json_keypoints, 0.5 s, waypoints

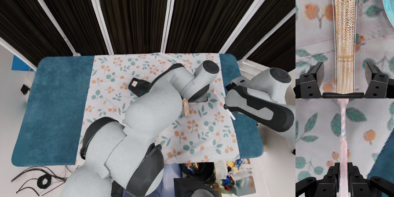R 476 -419 119, -1 1 -100, 42 -91 -1, 10. L 556 -228 55, 0 0 -100, 0 100 0, 53. Camera 242 34 859, 36 -2 -93, -2 -100 2
{"right": {"points": [477.1, -419.9, 238.6, 469.8, -405.7, 118.7, 482.3, -432.9, 118.5]}, "left": {"points": [555.8, -228.1, 175.4, 556.0, -191.0, 55.5, 556.1, -264.5, 55.2]}}

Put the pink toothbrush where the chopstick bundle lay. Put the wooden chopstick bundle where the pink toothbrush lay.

{"right": {"points": [481.2, -353.4, 237.5, 477.2, -344.1, 117.5, 484.6, -362.6, 117.5]}, "left": {"points": [538.6, -136.3, 240.5, 533.3, -99.5, 120.5, 544.1, -172.7, 120.4]}}
